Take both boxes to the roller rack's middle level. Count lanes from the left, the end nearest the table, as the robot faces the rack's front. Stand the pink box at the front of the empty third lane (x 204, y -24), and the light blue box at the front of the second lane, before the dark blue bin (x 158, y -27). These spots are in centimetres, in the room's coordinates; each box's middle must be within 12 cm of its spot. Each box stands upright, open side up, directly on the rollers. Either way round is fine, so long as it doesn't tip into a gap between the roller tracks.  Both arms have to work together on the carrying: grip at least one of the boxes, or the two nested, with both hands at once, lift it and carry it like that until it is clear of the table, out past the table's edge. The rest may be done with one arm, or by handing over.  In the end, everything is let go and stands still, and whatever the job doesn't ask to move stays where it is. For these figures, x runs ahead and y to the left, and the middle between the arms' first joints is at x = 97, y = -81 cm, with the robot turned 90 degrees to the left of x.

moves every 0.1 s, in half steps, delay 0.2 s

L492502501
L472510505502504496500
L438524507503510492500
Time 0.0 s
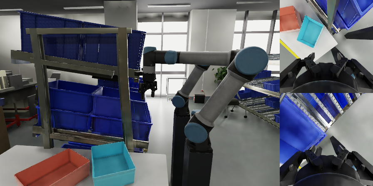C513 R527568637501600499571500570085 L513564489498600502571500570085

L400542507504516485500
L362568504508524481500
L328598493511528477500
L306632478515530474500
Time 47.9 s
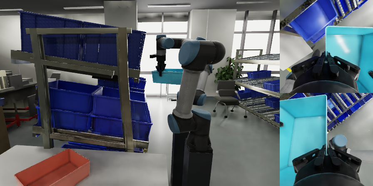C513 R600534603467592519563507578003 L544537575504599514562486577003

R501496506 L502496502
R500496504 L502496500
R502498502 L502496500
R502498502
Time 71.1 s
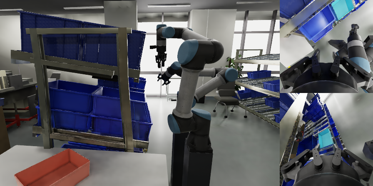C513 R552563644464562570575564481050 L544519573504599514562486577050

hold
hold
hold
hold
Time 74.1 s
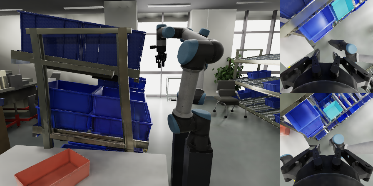C513 R605518599466592518563507577050 L544519573504599514562486577050

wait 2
L501506488498500496500
L501524454491502489500
L507550403485502474500
L519576345477502456500
L541594292475500436500
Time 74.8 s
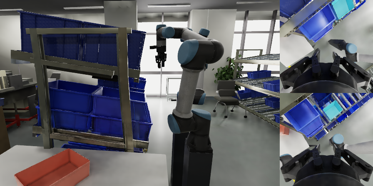C513 R605518599467592519563507578050 L544520572506599513562486577050

L571600256479494418500
L564578303486492431500
L592570300495484420500
L615560312506476413500
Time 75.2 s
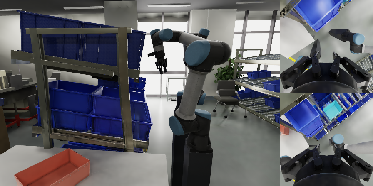C513 R605518599467592519563507578050 L547531550528596503559480579050

L638552319517464401500
L651540342531450398500
L647528379541438403500
L627518417549430414500
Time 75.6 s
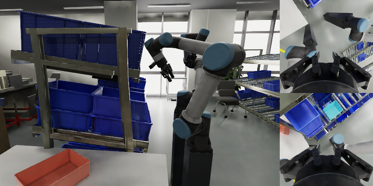C513 R605518599467592519563507577050 L560539526560580506541462583050

L601512450548428430500
L573508474544434447500
L547506489534448462500
L528504495522464477500
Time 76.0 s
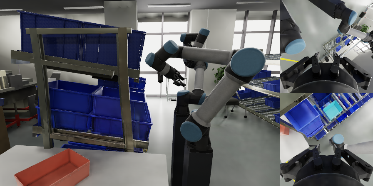C513 R605518599467592519563507577050 L576542514579549536501440580050

L516502498513478486500
L508502499505488493500
L504500500504494498500
hold
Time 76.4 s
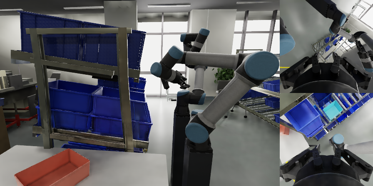C513 R605518599467592519563507577050 L580543513576535555480432571050

hold
L494500501
L476498503496498502500
L447498508490498503500
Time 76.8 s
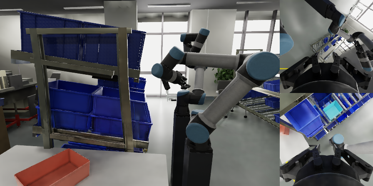C513 R605518599467592519563507577050 L580543513575533557478432570050

L407498513487496508500
L363500518481492510500
L317508517475490513500
L270520514470486516500
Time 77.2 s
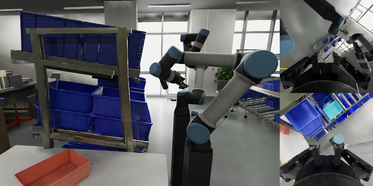C513 R605518599467592519563507577050 L575542514574535557477433571050

L225538505464482518500
L274536500470484516500
L245554487466480518500
L213576468462476518500
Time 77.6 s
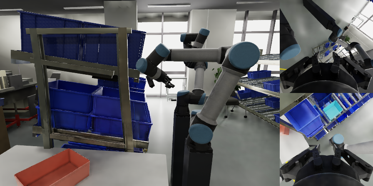C513 R605518599467592519563507577050 L551544515569546556477440577050

L263566471468480516500
L220592449462474518500
L290574460471480513500
L243604435466474516500
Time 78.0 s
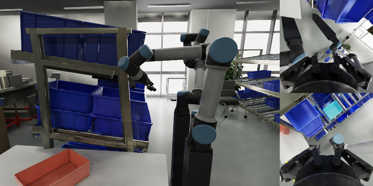C513 R605518599467592519563507577050 L521551513561558555473450582050

L303582446473480513500
L251618416466472516500
L307594431473478513500
L255632397466468516500
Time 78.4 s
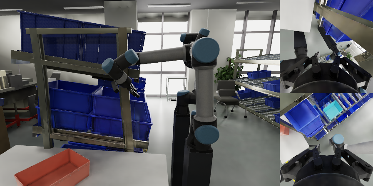C513 R605518599467592519563507577050 L493562507552568552468459585050

L311606417473474513500
L265646380466466516500
L320616404473474511500
L281656364467464514500
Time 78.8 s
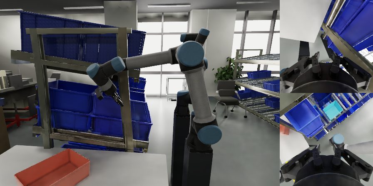C513 R605518599467592519563507577050 L468575496542577549460467586050

L333622392475472511500
L300660354468464516500
L348626386475472513500
L324662349469464514500
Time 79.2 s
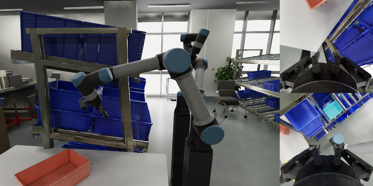C513 R605518599467592519563507577050 L445591482532584544451475583050

L368626382477472511500
L350658350471464513500
L388622384477472511500
L375648355473466513500
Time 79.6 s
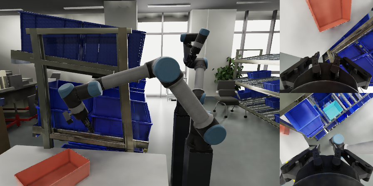C513 R605518599467592519563507577050 L426607466522590538441481579050

L375664337471462513500
L400634366477470511500
L405642358477468511500
L418634366479470510500
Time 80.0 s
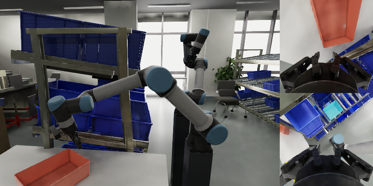C513 R605518599467592519563507577050 L412624450513594531432486572050

L430624377481472510500
L445600402485478508500
L462570434489484507500
L475542461493490505500
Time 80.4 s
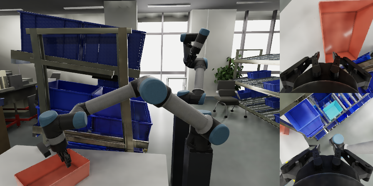C513 R605518599467592519563507577050 L402640433506597524424489564050

L484524480496494502500
L489514491
L492508497
L492506499
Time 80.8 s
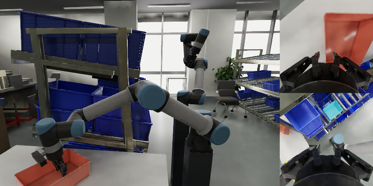C513 R605518599467592519563507577050 L399646427503598521421489560050

L494506501
L494504501
L496502502
hold
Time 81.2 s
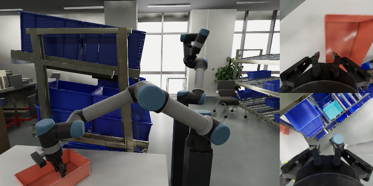C513 R605518599467592519563507577050 L399647426503598521420490560050

hold
hold
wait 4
L502510502
L504522504
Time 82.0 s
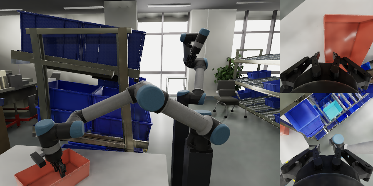C513 R605518599467592519563507577050 L398647427502598520420490560050

L504534504
L505544506
L507550505
L505548506
L507550505
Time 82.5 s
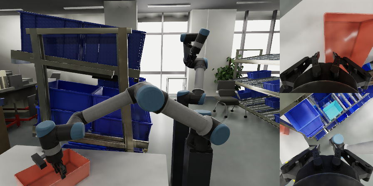C513 R605518599467592519563507577050 L398650427502598520420489560050

L507550505
L507552505
L507554505
L507554505
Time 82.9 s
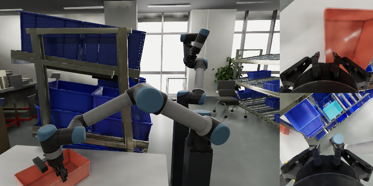C513 R605518599467592519563507577050 L399655428502598520421489560050

L507550505
L505540506500498500460
L504528504500498500460
L502518502500498500460
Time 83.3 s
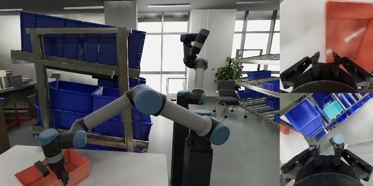C513 R605518599467592519563507577050 L399660428502598520421489560050

L502512502
L502510502500498498460
L502508502500500498475
L502506500500500498489
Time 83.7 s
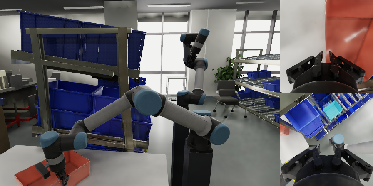C513 R605518599467592519563507577050 L399662429502598520420489559018

L502504500500500500490
hold
hold
hold
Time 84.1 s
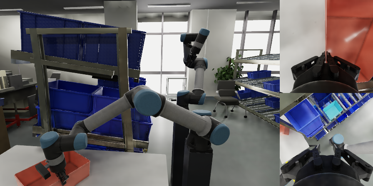C513 R605518599467592519563507577050 L400663429502598520420489559004

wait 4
L502488498
L502476498
L502476498
L502466498
L500456498
L498446498
L496440498
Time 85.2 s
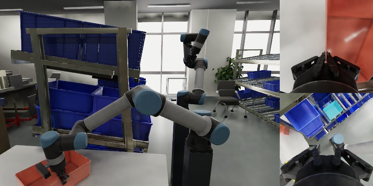C513 R605518599467592519563507577050 L400662429503598520420490559004

L496436498
L496432498
L494438499
L494448499
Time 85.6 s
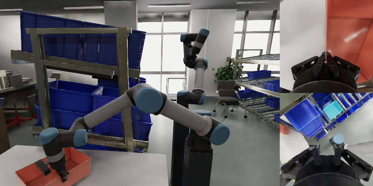C513 R605518599467592519563507577050 L401658429503598520420490559004

L494460499
L494468499
L492474497
L494476497
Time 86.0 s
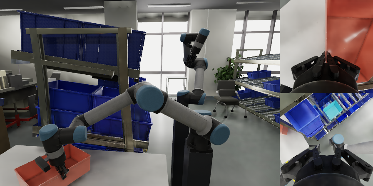C513 R605518599467592519563507577050 L401654429503598520420490559004

L494478497
L494480499
L494484499
L496490498
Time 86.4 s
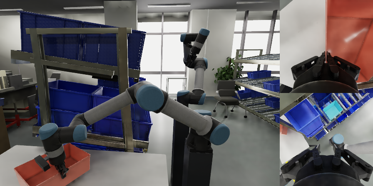C513 R605518599467592519563507577050 L400653429503598520420490559004

L498496498
hold
L502504500
L502506500
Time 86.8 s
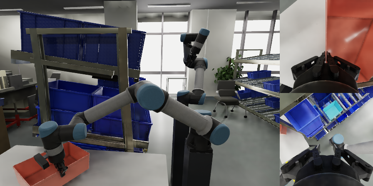C513 R605518599467592519563507577050 L400650429502598520420489559004

L502506500
L502506500
L502504500
L502504500
L502504500
L502504500
L504496504500502498496
L515474510498510498496
L531440521498522498496
L552396532496538500496
L578352545494554501496
L607314558494568501496
